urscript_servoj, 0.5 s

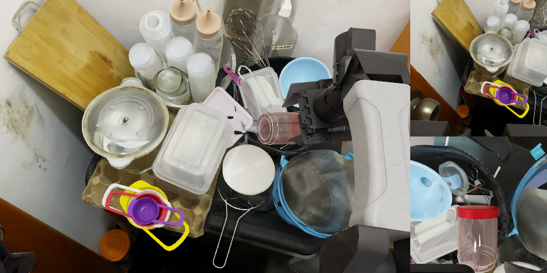R joints 7 142 146 -77 -7 75, 516 -67 179, 28 15 -95, -87 -37 -32, 72. L joints 16 33 72 -76 1 1, 116 231 329, 78 20 -60, 25 -97 0, 18. Camera 125 -6 729, 48 15 -86, 28 -96 -1
servoj([0.1295, 2.4782, 2.5565, -1.3427, -0.1140, 1.3134]) # right
rq_move(6) # right
servoj([0.2834, 0.5677, 1.2483, -1.3188, 0.0211, 0.0184]) # left
rq_move(192) # left

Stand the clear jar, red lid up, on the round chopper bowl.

servoj([0.1242, 2.4867, 2.5360, -1.3253, -0.1220, 1.3111]) # right
rq_move(1) # right
